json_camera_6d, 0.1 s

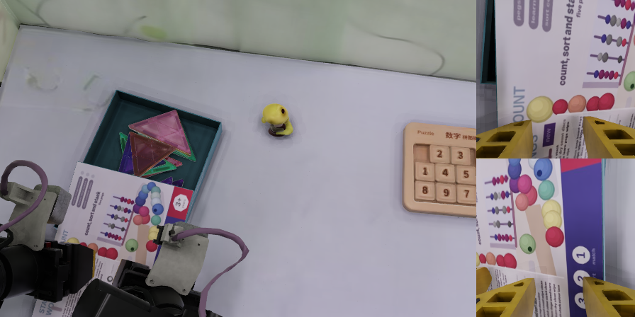R -115 150 764, -27 -25 93, 88 32 34, 34. L -214 129 780, 42 0 91, 90 6 -42, 35. Camera 817, 0 -35 -94
{"right": {"position": [-0.115, 0.150, 0.764], "rotation": [0.385, -0.914, -0.130, 0.883, 0.324, 0.339], "gripper": 0.034}, "left": {"position": [-0.214, 0.129, 0.780], "rotation": [0.050, -0.998, -0.028, 0.904, 0.058, -0.424], "gripper": 0.035}}

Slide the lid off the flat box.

{"right": {"position": [-0.096, 0.159, 0.781], "rotation": [0.373, -0.917, -0.143, 0.904, 0.323, 0.280], "gripper": 0.034}, "left": {"position": [-0.215, 0.136, 0.794], "rotation": [0.064, -0.998, -0.024, 0.900, 0.068, -0.432], "gripper": 0.034}}
